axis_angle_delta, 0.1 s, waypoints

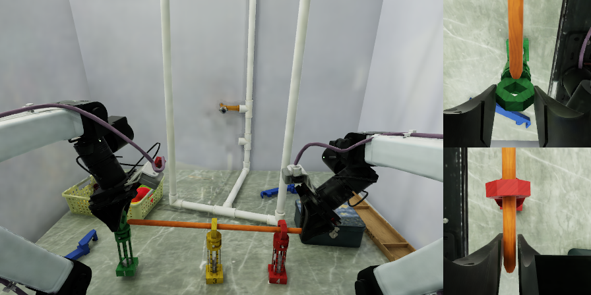R 148 -188 137, -1 70 -71, 100 2 1, 12. L 138 237 170, 1 -37 -93, -100 -4 0, 38. Camera -321 -11 520, 94 3 -35, 3 -100 0

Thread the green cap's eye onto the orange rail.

right rotation: 0.86 -0.39 0.32 0.7; gripper: 0.0
left position: -0.2 -0.2 0.1; rotation: -0.49 -0.19 -0.85 1.5; gripper: 0.0
